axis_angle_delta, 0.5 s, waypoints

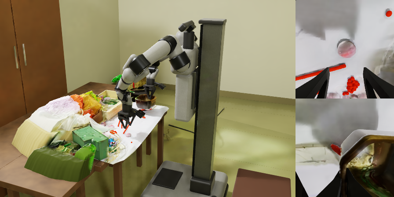R 295 -214 97, 0 13 -99, 8 99 13, 5. L 276 193 65, 0 1 -100, 15 99 1, 48. Camera -436 1681 831, 34 -87 -34, -93 -37 0

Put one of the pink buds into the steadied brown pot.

right position: -2.3 14.0 -0.2; rotation: 0.02 -0.01 1.00 21.8; gripper: 0.0
left position: -0.4 0.1 -2.7; rotation: -0.01 -0.01 -1.00 23.4; gripper: 4.8
